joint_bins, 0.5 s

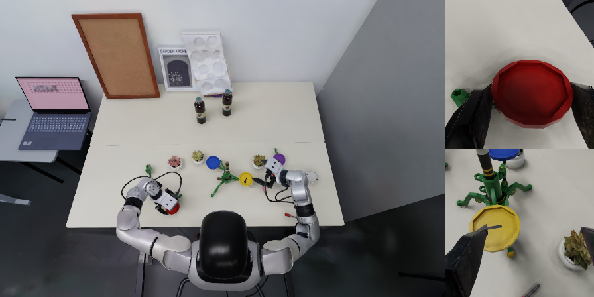R joints -35 -50 2 -8 23 46 64, 331 -129 144, 38 76 -53, 89 -45 -1, 82. L joints -53 79 -71 25 -20 -44 -77, 196 235 29, -30 -41 -86, -83 55 2, 61. Camera -9 14 1030, 44 1 -90, 3 -100 1

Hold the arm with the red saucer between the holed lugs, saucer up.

128 128 128 128 128 128 128 255 119 129 111 130 126 125 134 64
